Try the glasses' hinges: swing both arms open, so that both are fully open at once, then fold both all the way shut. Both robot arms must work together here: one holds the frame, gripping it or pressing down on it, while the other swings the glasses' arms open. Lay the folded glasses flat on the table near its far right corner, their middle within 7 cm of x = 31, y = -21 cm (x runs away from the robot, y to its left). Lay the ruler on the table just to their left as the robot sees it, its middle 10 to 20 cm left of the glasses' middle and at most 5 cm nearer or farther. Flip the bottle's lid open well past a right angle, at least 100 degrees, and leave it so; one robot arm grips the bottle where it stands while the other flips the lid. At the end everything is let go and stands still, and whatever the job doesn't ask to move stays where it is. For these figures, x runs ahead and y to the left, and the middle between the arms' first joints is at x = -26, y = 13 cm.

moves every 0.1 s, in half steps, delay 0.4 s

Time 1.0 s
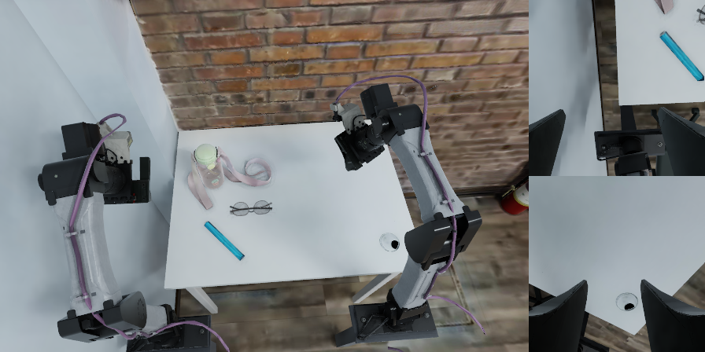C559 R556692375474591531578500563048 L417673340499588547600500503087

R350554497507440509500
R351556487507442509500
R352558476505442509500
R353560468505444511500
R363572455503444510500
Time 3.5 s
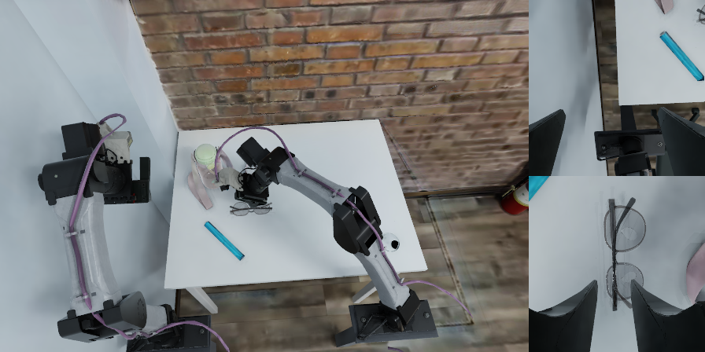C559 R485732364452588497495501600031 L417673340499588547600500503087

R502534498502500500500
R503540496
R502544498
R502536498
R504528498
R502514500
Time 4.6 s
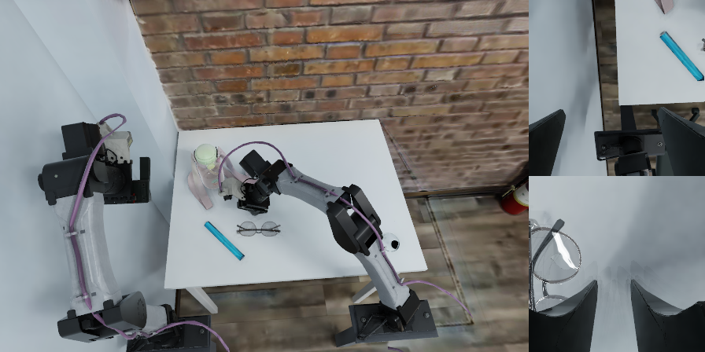C559 R486745363451587497495501600031 L417673340499588547600500503087

R495480507502500500500 L508522517497508504494
R488458514504500503500 L514544534493518511494
R497444510492504503492 L536568564495536525482
R505436505480506504492 L555582584498550534485
R521454491456514504486 L575590581501558542477
R535472488436520506490 L580592573504560546485
R539488487426528507488 L590592555506560550478
R534494484423532512493 L594590545509560551485
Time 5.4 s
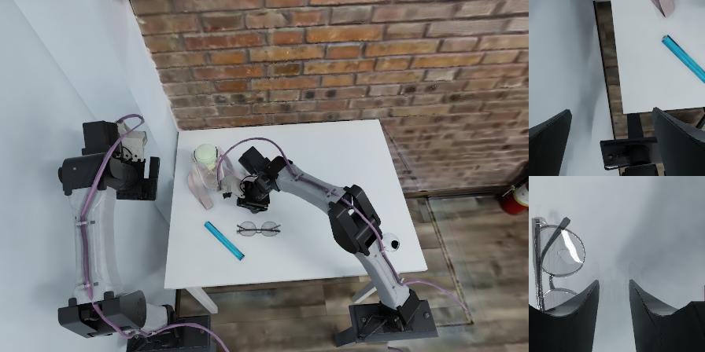C559 R486741363453588494495504600026 L421681348499589546599506491071

R524484481421536514495 L600588528511558551478
R518474482421538516500 L603586517512556551485
R513478488427538515496 L604584497516556550477
R511486491433536513500 L605582485518556548485
R501494496453526510500 L600578465520556550487
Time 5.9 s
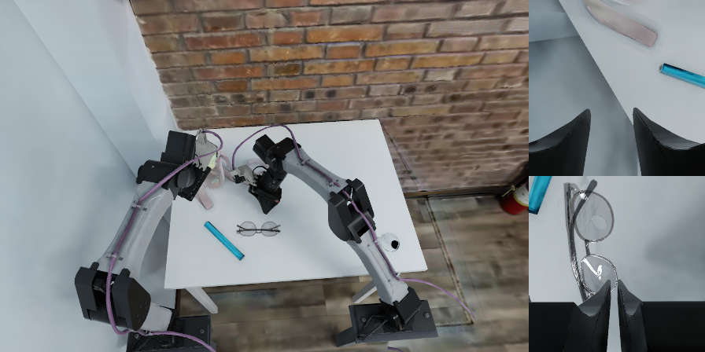C559 R496739358453580463510546588005 L444702362497585553582532453036

R494498501473518509500 L597574453524554549495
R491490505487510510500 L588570434528554549493
R492484503493506507500 L581566423530554547500
R495488505495506505500 L565558409534554546500
R497492506497506504500 L554552402536552546500
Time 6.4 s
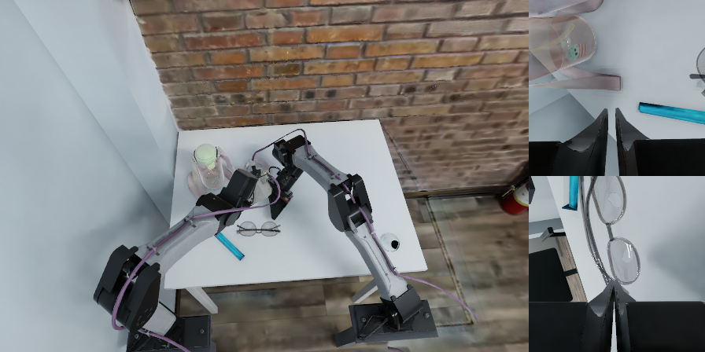C559 R502741355442559444524578558000 L468719361499578563549555433007

R499492506496504502500 L530542418531540538500
R501492504496504502500 L515534442528528531500
R501494506 L505512477520514518500
R501494506 L503496496515506508500
R501496504 L503488506510500503500
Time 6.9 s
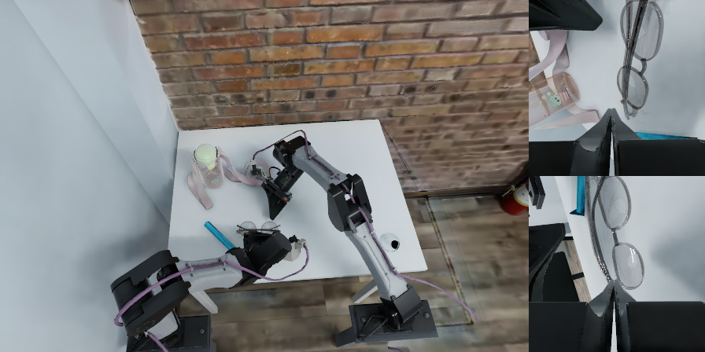C559 R501741355439555444523581554000 L490736340513563576501577436000

R498496502 L504490503506500501500
L504494499
L504494499
L504494499
L504494499
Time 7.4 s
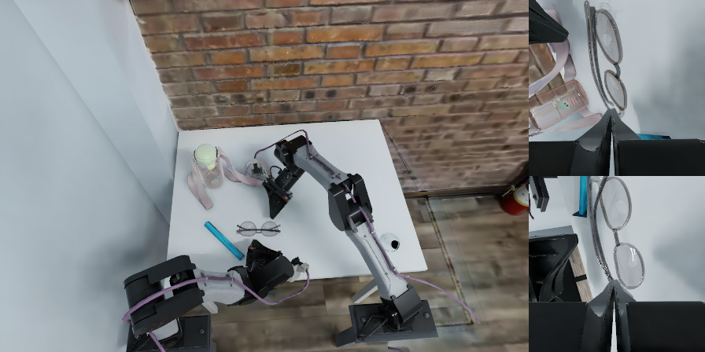C559 R501740355437554444523582552000 L491740335516557580489582444000

L504494499
L504496501
L504496501
L504498501
L504498501
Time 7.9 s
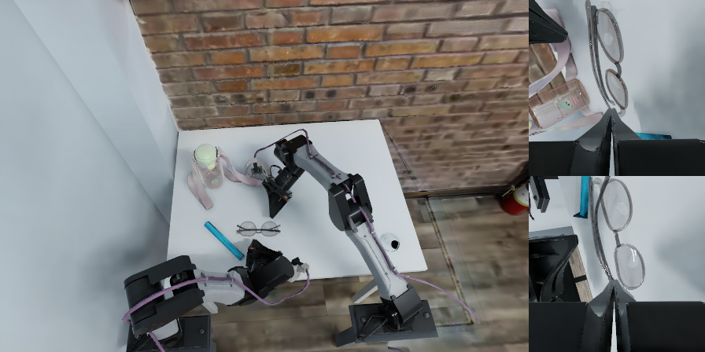C559 R500740356437554444523582553000 L491739335515557581488582445000

L504498501
L504498501
L504498501
L502498502
L504496501
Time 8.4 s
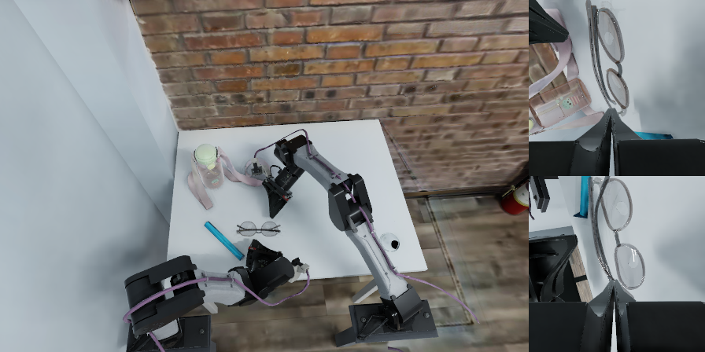C559 R500740355437554444523582553000 L491739335515556581488583445000

L502498502
R497498492 L504502501
R494496485 L506508503
R487504475 L513516508502500498500
R478504471 L518520512
R476498469500500500500 L518516518502500498500
R478498471498500500500 L519506524
R488504481 L511502525
R495510489498502500500 L503504526
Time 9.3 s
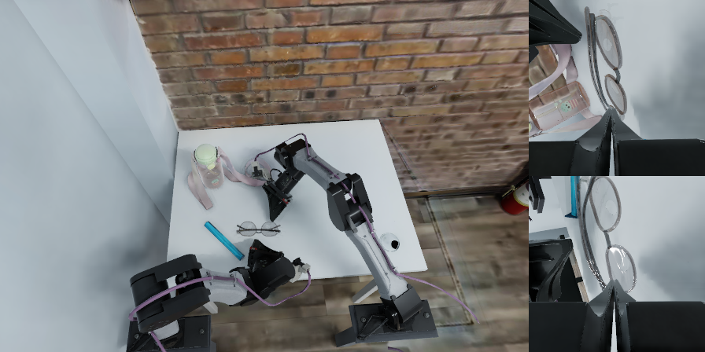C559 R500745354437554444525582551000 L493741336516555582489583446000

R501516492 L497506523
R503524494506496497500 L498506516
R509530495509494493500 L501504510
R514536496511492491500 L503502508
R512534500513492490500 L495508505496500499500
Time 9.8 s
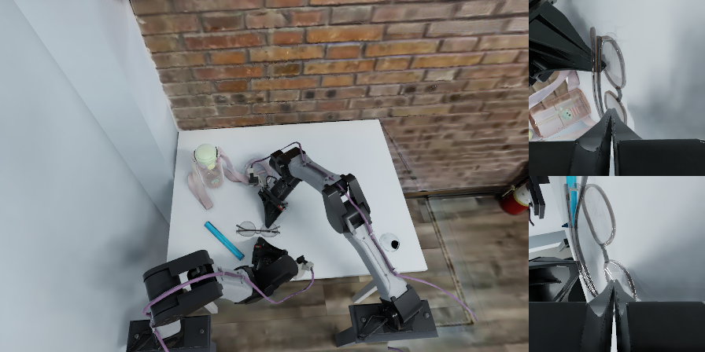C559 R497748350436551442525585547000 L495743338517553583489585448000

R509532505517492492500 L488514502494500501500
R509530505515492492500 L490512499
R508530503515492492500 L490512499
R508530503515492492500 L490512499
R508530503515492492500 L490510499
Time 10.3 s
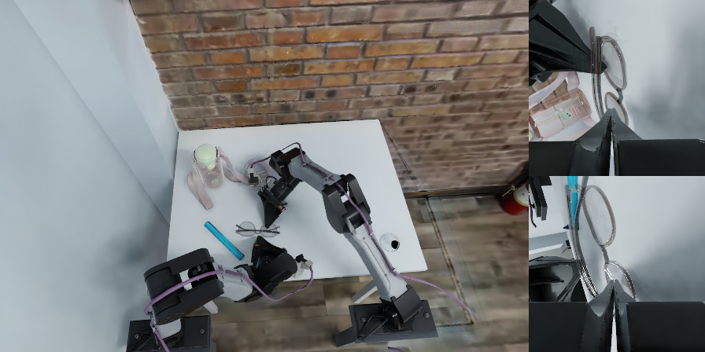C559 R497748350436551443525585546000 L495743339516554583489584447000

R508530503515492492500 L490510497
R508530503515492492500 L490510499
R510530503515492492500 L490510497
R510530503515492492500 L490508497
R510530503515492492500 L491508495
R510530503515492492500 L494506497
R510530503515492492500 L496504499
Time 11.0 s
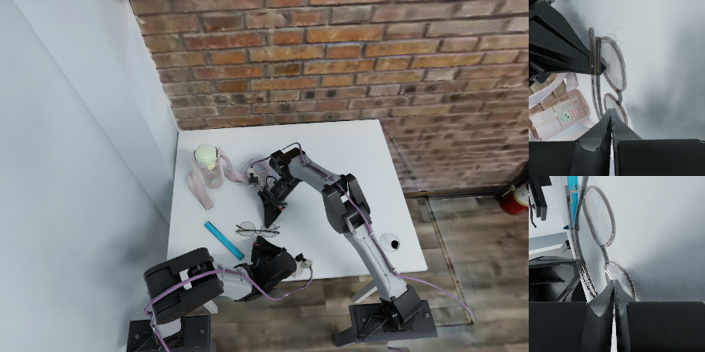C559 R496748350436551443525585547000 L495744340517554582489584447000

R510530503515492492500
R510530503515492492500
R510530503515492492500
R510530503515492492500
R510530503515492492500 L499500504
R510530503515492492500 L499500510
R510530503515492492500 L499500520
R510530503515492492500 L500500528
R510530503515492492500 L506484533503502496500
R510530503515492492500 L512466535505502491500
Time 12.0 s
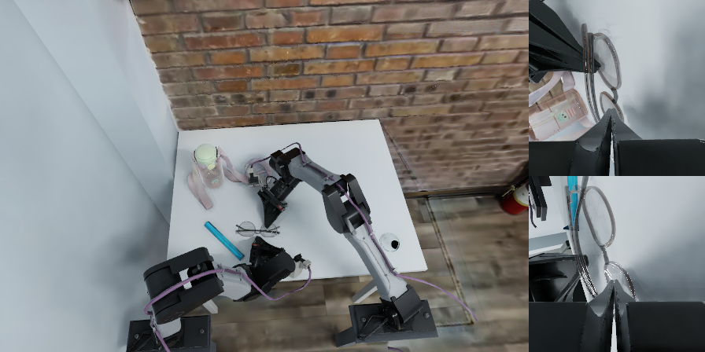C559 R496748350436551443525585546000 L493745340516556581488583446000

R510530503515492492500 L514454530505504491500
R510530503515492492500 L515442526507504491500
R510530503515492492500 L502436518505504493500
R510530503515492492500 L487438512503502496500
R510530503515492492500 L475438511505502493500
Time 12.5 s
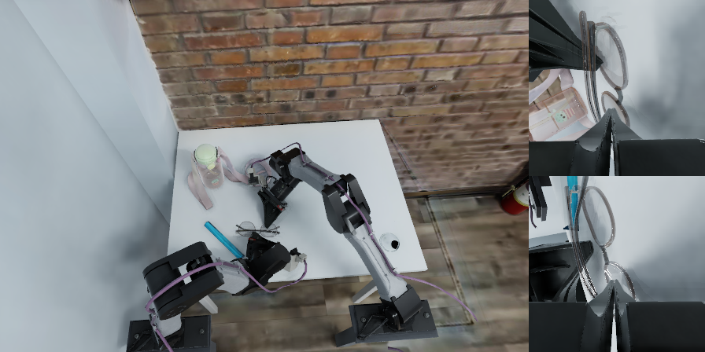C559 R496748350436551443525585546000 L490746344514557581487582444000

R510530503515492492500 L465440510505502493500
R510530503515492492500 L455452510503502496500
R510530503515492492500 L451460508503502496500
R510530503515492492500 L454470506503504496500
R510530503515492492500 L460476503504504498500
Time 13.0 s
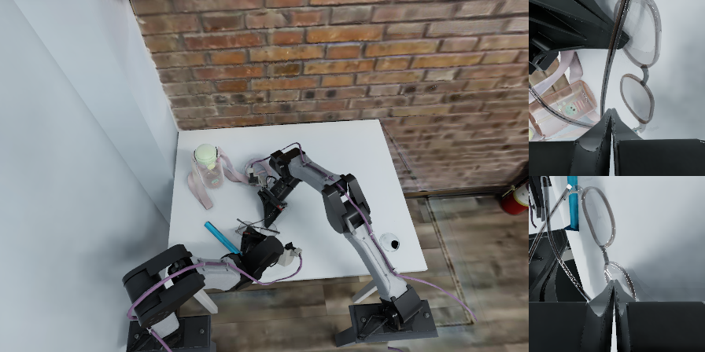C559 R496748351435551443525585546000 L486739346514558580487582444000

R514530502515492490500 L481478508
R518530500513492488500 L492478517506500499500
R520530501511494489500 L508482515508496499500
R522530501511494489500 L522488513508496497500
R522530501511494489500 L550498510508496497500
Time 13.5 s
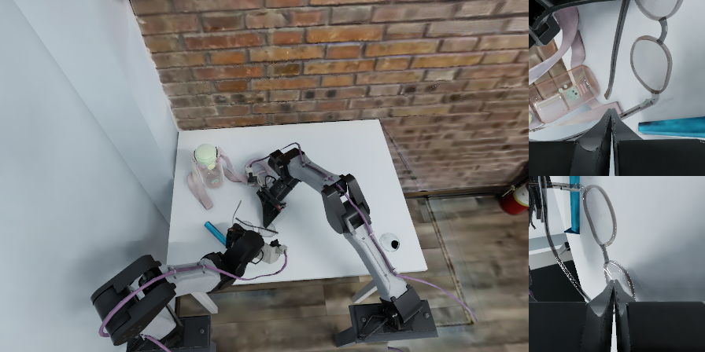C559 R495748351435550443523585548000 L477735347517558580487581443000

R522530501510494487500 L573502507508494497500
R522530501510494487500 L594490508509494493500
R520530501510494487500 L600478510511494489500
R522530501510494487500 L594464510511492489500
R522530501510494487500 L590458509511492489500
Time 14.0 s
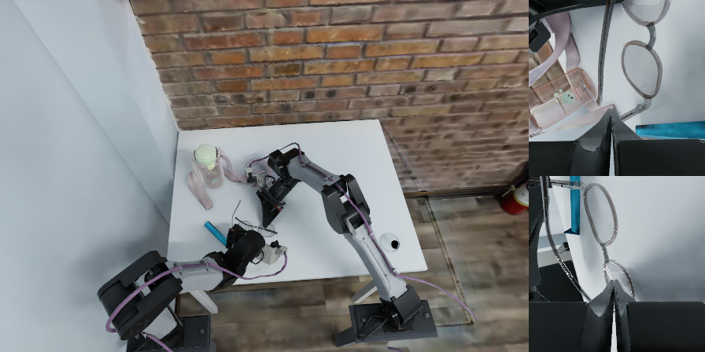C559 R495748351435550443523584549000 L478739347515560578483580442000

R522530501510494487500 L586456509511492489500
R520530501510494487500 L584460508511494489500
R520530501510494487500 L575468507509494489500
R522530501510494487500 L569472503509496489500
R522530501510494487500 L553474503509496491500
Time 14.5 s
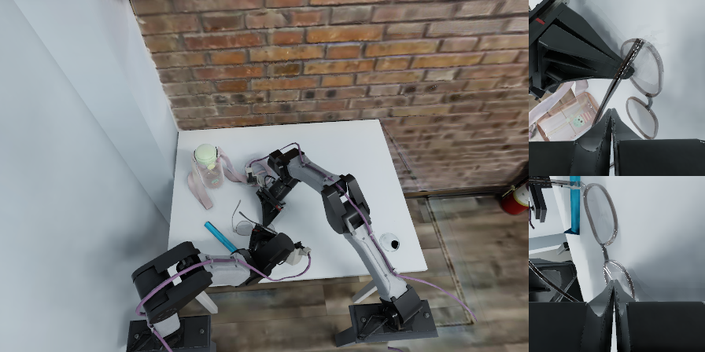C559 R495748351435550443523584549000 L495739347515560579483580442000

R522530501510494487500 L541474503507496491500
R522530501510494487500 L529474502507496493500
R522530501510494487500 L527474503507496491500
R520530501510494487500 L525476503507498491500
R522530501510494487500 L525476503507498493500
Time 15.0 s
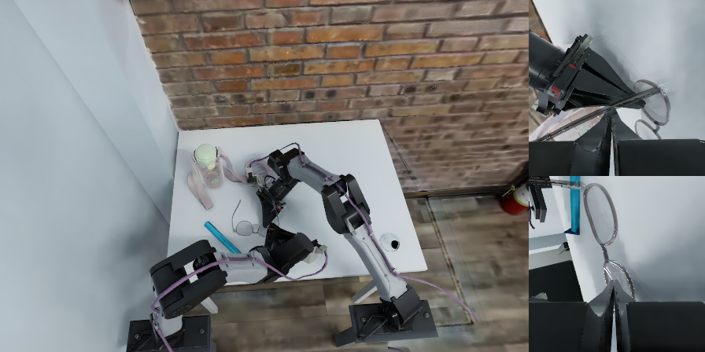C559 R495748351435550443523584549000 L505738348515559579484581443000

R522530501510494487500 L524478501507498493500
R520530501510494487500 L525476503507498493500
R520530501508494487500 L522480501505498493500
R520530501508494487500 L520484501503500494500
R520530501509494489500 L516488500501502494500
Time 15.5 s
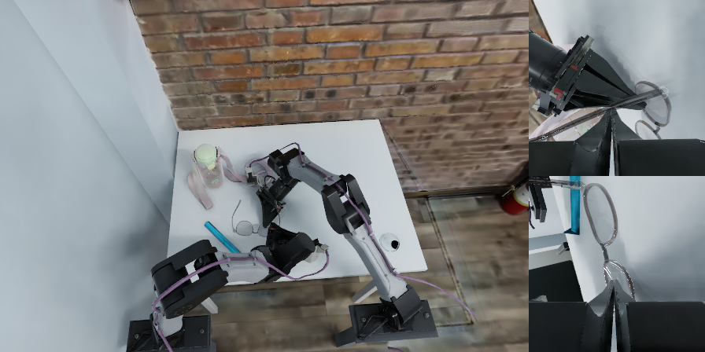C559 R495748351435550444523584549000 L505737348514558580485581443000

R520530501509494489500 L512494500
R520530501509494489500 L510496499
R520530501509494489500 L510496499
R520530501508494487500 L508498499
R520532501508494487500 L506498499
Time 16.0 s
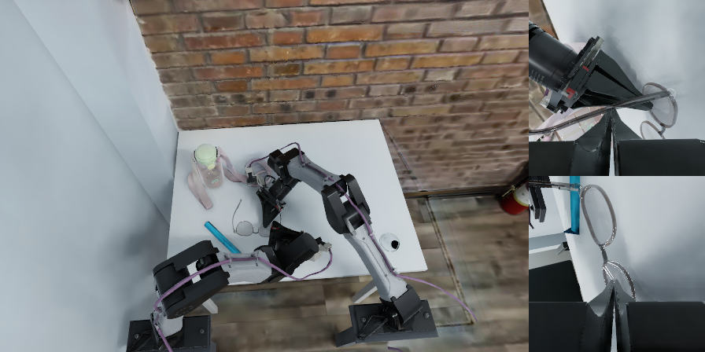C559 R495747351435551444523584549000 L507735348513556582487583445000

R520532501509494489500 L506498499
R520530501509494489500 L504498499
R520530501508494487500 L504498499
R520532501508494487500 L504498499
R520530501509494489500 L504498499
R520532501509494489500 L504498499
R520532501508494487500 L504498499
R520532501508494487500
R520530501509494489500 L490498487
R520532501509494489500 L476496473
R520532501508494487500 L481498458
R520532501508494487500 L485502447
R520530501509494489500 L498510456501494504500
R520530499509494489500 L506514467501490508500
R520530501508496487500 L518510496503486508500
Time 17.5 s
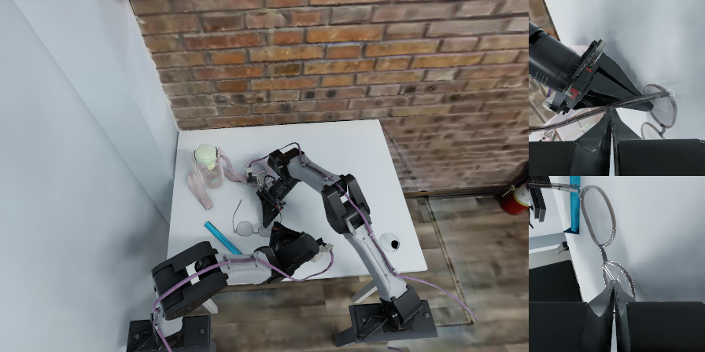C559 R495747351435551444523584549000 L508734346516555582488583446000

R520530499508494487500 L526512515505484507500
R520530499506494487500 L502522534506484513500
R520530501508494487500 L481524543506484515500
R518530502509496489500 L452518548506486517500
R520530501508496487500 L432510551506486517500
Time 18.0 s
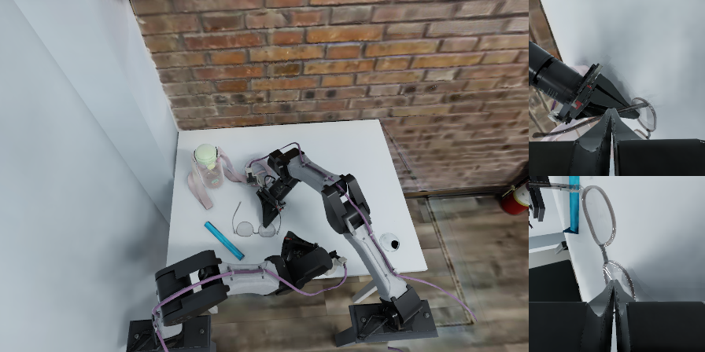C559 R495748351435551444523584550000 L519732339524557579489582444000

R520530499506494487500 L409510548504488516500
R520530499506494487500 L391512534502490518500
R520530501508496487500 L375514516500492518500
R518530502508496487500 L374506508502492516500
R520530499506494487500 L377516501502492514500
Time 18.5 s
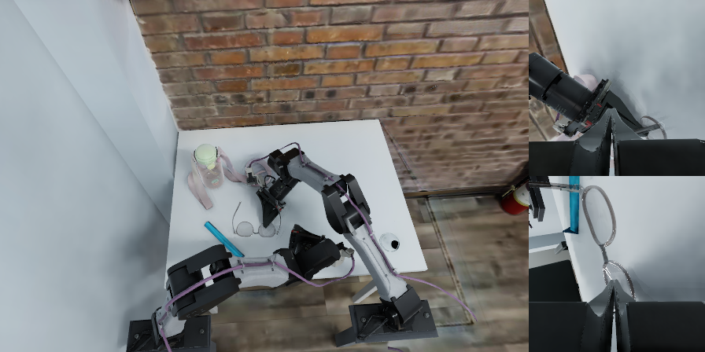C559 R495747351435551444523584550000 L523732345523555580491583445000

R520530499506494487500 L379528497500490516500
R518530502508494487500 L386552494499490520500
R518530502508496487500 L394568491497490523500
R520530501506496487500 L410566489497490521500
R520530499506496487500 L420562490496490519500
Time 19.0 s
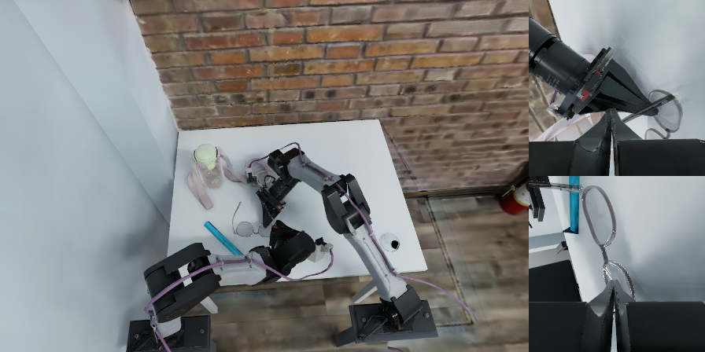C559 R495747351435551444523584550000 L508732347523554581491584446000

R520530499506494487500 L437546496498490516500
R520530499506494487500 L445538499498490516500
R520530501508496487500 L443536499498488516500
R518530502508496487500 L443536499498488518500
R520530499506494487500 L441538499496488519500
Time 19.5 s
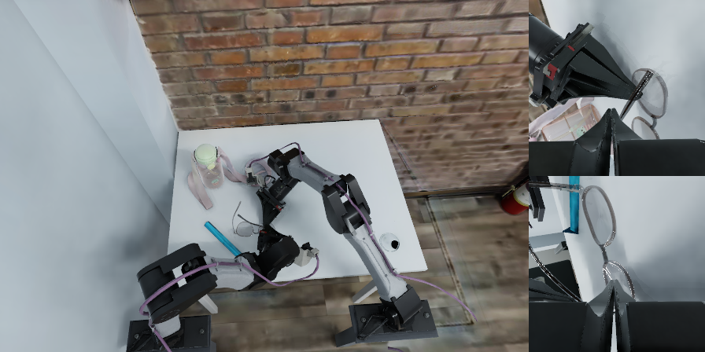C559 R495747351435551444523584550000 L501737346524554581491584447000

R520530499506496487500 L439538498496488519500
R520530501506496487500 L441538497496488519500
R520530499506494487500 L439536500496488519500
R520530499506494487500 L447530499498490516500
R518530502508494487500 L464516499500492512500
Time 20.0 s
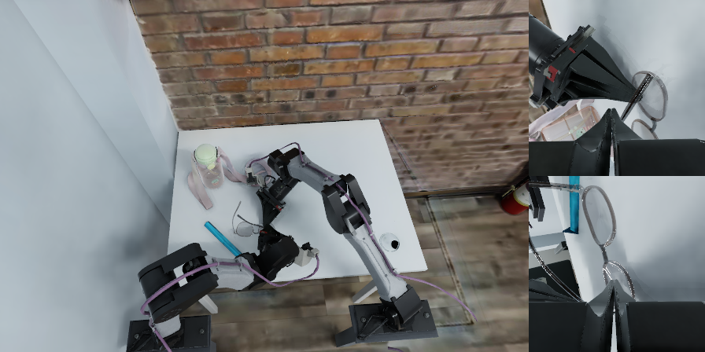C559 R495747351435551444523584550000 L502737346525553581492584447000

R518530502508494487500 L478508499501494508500
R518530502506496487500 L488502502503496506500
R520530501506496487500 L492502501
R520530499506494487500 L496502501
R520530501506494487500
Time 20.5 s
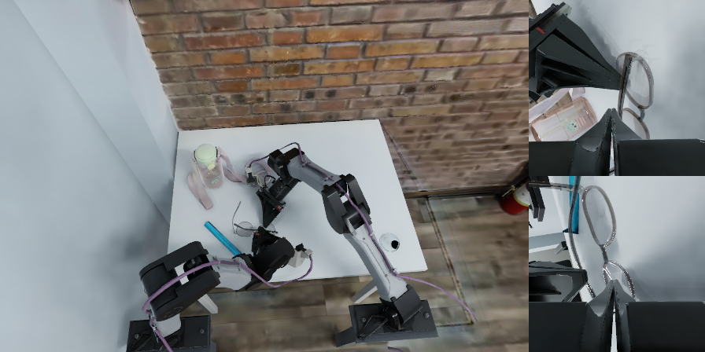C559 R495747351435551444523584550000 L495742346518556581489583445000

R518530502506496487500
R518530502508496487500
R520530501506496487500 L504482498501500496500
R520530499506496487500 L505466493503500492500
R520530499506496487500 L496450480503500492500
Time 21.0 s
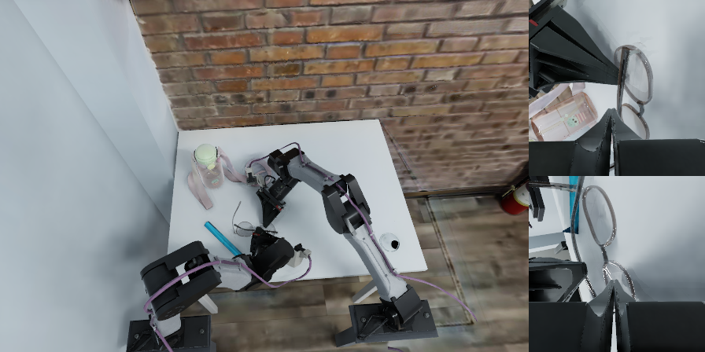C559 R495747351435551444523584550000 L494742346516556582488583446000

R520530499506496487500 L488430469505500489500
R520530499506496487500 L461430467504500487500
R520530499506496487500 L441440463504500487500
R520530499506496487500 L424458473503502490500
R520530501506496487500 L418470486503502492500
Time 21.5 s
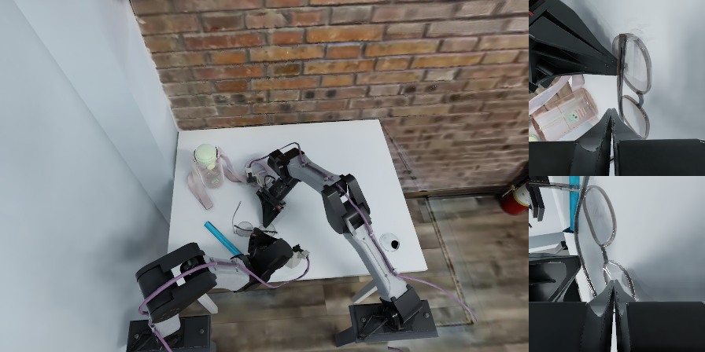C559 R495747351435551444523584550000 L491740345514557581486582445000

R520530499506496487500 L419482500501504494500
R520530499506496487500 L430486505501506496500
R520530499506496487500 L459482523501510494500
R520530499506496487500 L483478538501512494500
R520530499506496487500 L504480548501514494500
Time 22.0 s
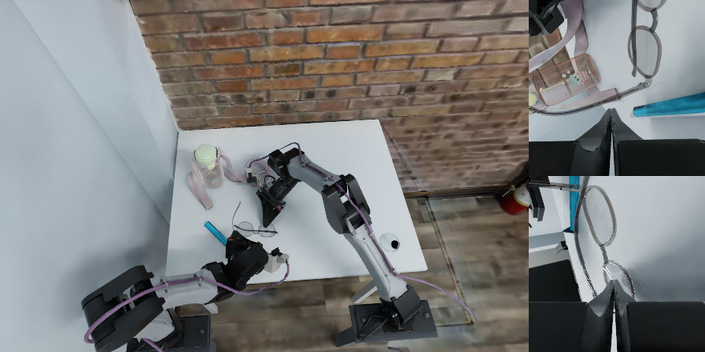C559 R495747351435551444523584550000 L474732339513554583490584446000

R520530499506496487500 L518484550501516494500
R520530499506496487500 L544486547501516494500
R520530499506496487500 L564482544501514494500
R520530499506496487500 L589472535505512489500
R520530499506496487500 L602470523506508487500
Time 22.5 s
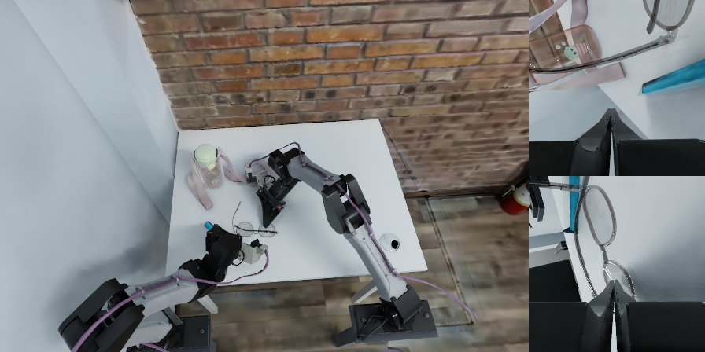C559 R495747351435551444523584550000 L462731345510554583491584446000

R520530499506496487500 L608476510506506487500
R520530499506496487500 L603480505506502487500
R520530499506496487500 L591492501504498487500
R520530499506496487500 L582504496504498487500
R520530499506496487500 L557522487503498492500
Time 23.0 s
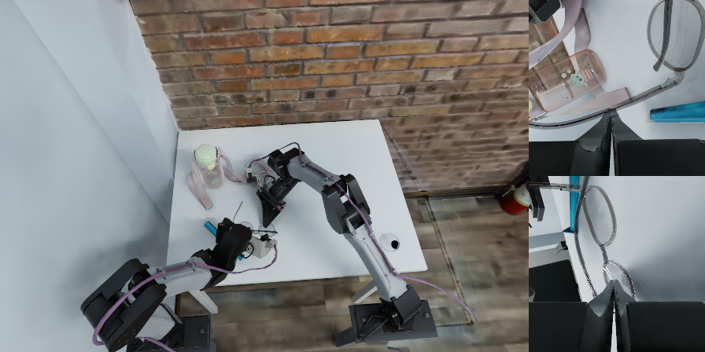C559 R495747351435551444523584550000 L471733350514557581486582445000

R520530499506496487500 L538534481501498494500
R520530499506496487500 L529526486501498492500
R520530499506496487500 L523518489501498492500
R520530499506496487500 L519506492503498492500
R520530499506496487500 L517498492503500494500
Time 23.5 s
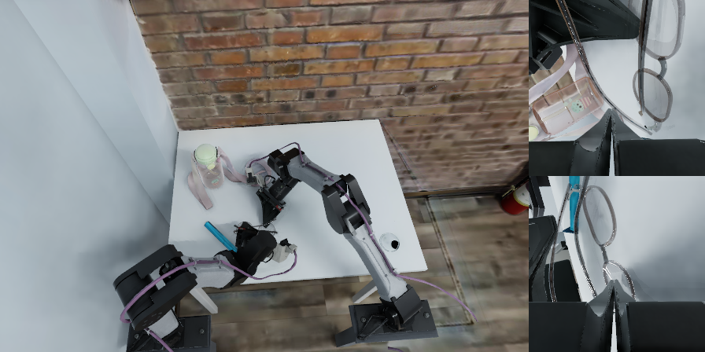C559 R495747351435551444523584550000 L484738348515557581485582445000

R520530499506496487500 L517498494501502494500
R520530499506496487500 L517498494499502494500
R520530499506496487500 L517498494499502494500
R520530499506496487500 L517498494499502494500
R520530499506496487500 L516498496499502494500
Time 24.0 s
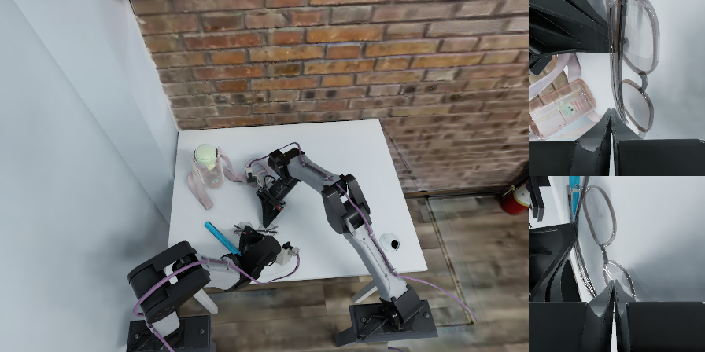C559 R495747351435551444523584550000 L485742347513556582486583445000

R520530499506496487500 L514498496499504494500
R520530499506496487500 L514498498
R520530499506496487500 L512498498
R520530499506496487500 L508498499
R520530499506496487500 L508498501
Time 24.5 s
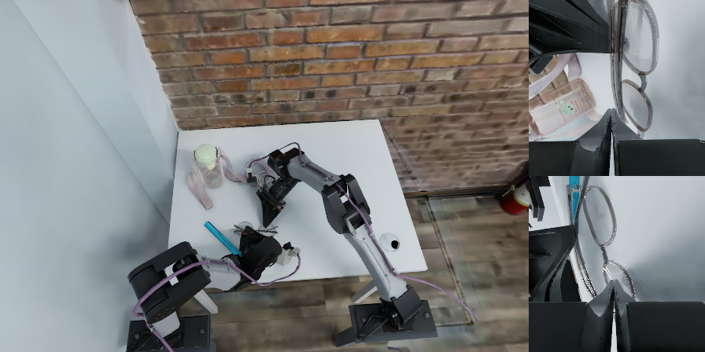C559 R495747351435551444523584550000 L486741347513556582487583446000

R520530499506496487500 L506498501
R520530499506496487500 L506498501
R520530499506496487500 L506500499
R520530499506496487500 L504500499
R520530499506496487500
R520530499506496487500
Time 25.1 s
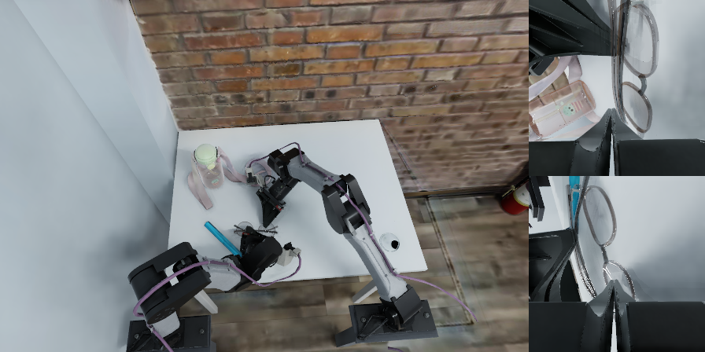C559 R495747351435551444523584550000 L486741347514555582488583446000

R520530499506496487500
R517520506509496489500 L504482501502500498500
R513512510513496490500 L506466503503500496500
R506494519518496496500 L506450497503500494500
R502476528524496499500 L501436496505498493500
R497464527522498501500 L496424499507490489500
R495452523519498504500 L488420500506484485500
R496446513511502505500 L470424530500470470500
R494440503503504506500 L451426561496456456500
